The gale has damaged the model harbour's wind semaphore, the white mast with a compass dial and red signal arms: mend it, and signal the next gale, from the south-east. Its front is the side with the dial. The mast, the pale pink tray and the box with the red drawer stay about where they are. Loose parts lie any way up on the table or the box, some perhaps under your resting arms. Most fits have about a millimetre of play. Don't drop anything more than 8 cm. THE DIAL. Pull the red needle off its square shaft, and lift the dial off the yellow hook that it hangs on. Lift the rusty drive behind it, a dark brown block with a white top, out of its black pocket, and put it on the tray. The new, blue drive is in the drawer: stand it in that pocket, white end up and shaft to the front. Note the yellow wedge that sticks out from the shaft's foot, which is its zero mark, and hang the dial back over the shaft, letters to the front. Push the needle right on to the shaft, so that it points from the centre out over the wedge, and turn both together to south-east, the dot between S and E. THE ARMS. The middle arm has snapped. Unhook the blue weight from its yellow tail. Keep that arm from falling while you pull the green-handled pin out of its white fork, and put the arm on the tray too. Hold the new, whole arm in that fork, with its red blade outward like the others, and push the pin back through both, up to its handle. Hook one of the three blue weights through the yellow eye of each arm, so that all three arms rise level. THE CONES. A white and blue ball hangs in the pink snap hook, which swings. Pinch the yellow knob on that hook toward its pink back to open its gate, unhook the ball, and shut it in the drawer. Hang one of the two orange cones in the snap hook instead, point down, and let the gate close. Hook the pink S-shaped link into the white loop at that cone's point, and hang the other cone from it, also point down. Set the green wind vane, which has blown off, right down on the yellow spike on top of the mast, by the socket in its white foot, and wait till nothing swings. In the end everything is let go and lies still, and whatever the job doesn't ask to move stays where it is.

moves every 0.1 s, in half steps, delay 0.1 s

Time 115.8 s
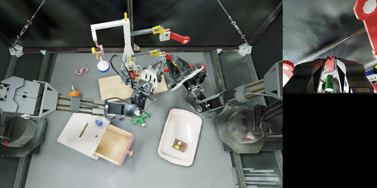C565 R529650361451482585554417513017 L523645353544499590500600500016

L504502478
L504502478
L505502481
L505502481
L504502478
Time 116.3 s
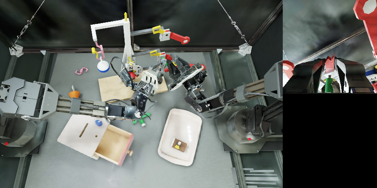C565 R529650361451482585554417513017 L524644352544499590500600501016

L503502480
L504502478
L504502478
L505502481
L505500481
